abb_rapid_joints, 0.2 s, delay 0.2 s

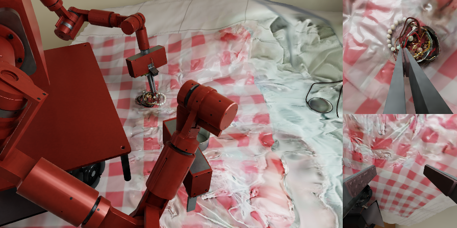R joints 140 -59 -102 -101 50 141 26, 313 -407 223, -2 0 -100, 0 -100 0, 94. L joints -114 -85 137 -80 -27 81 29, 446 208 33, 8 -23 -97, -96 -29 -1, 1. Camera 126 -801 892, 27 67 -69, 93 -37 0
T_ROB_R: MoveAbsJ [140.0,-59.0,-102.3,-101.0,50.1,141.3,26.1], vmax, fine, tool0;
T_ROB_R: g_MoveTo 94.0;
T_ROB_L: MoveAbsJ [-114.2,-85.3,136.7,-80.1,-26.8,81.4,28.7], vmax, fine, tool0;
T_ROB_L: g_MoveTo 0.6;

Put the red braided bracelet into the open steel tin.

T_ROB_L: MoveAbsJ [-117.3,-84.8,135.8,-84.7,-29.0,87.4,27.2], vmax, fine, tool0;
T_ROB_L: g_MoveTo 0.0;
